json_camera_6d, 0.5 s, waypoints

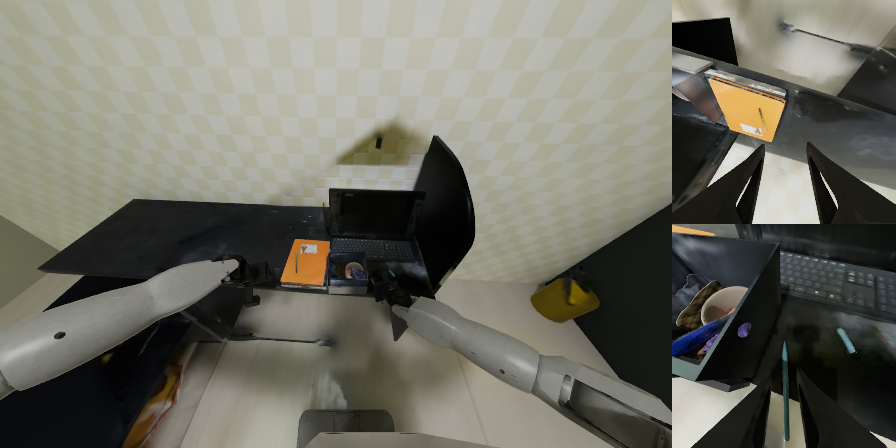R 188 273 851, -19 -1 98, 97 -17 18, 29. L -277 202 722, 13 37 92, -97 24 4, 49. Base. Camera 844, 0 -72 -70
{"right": {"position": [0.188, 0.273, 0.851], "rotation": [-0.168, -0.985, -0.045, 0.967, -0.173, 0.185], "gripper": 0.029}, "left": {"position": [-0.277, 0.202, 0.722], "rotation": [0.201, 0.901, -0.385, -0.971, 0.235, 0.043], "gripper": 0.049}, "base": [0.000, 0.000, 0.000]}

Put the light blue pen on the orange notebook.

{"right": {"position": [0.191, 0.307, 0.875], "rotation": [-0.174, -0.984, -0.030, 0.966, -0.176, 0.187], "gripper": 0.030}, "left": {"position": [-0.277, 0.202, 0.722], "rotation": [0.201, 0.901, -0.385, -0.971, 0.235, 0.042], "gripper": 0.050}, "base": [0.000, 0.000, 0.000]}
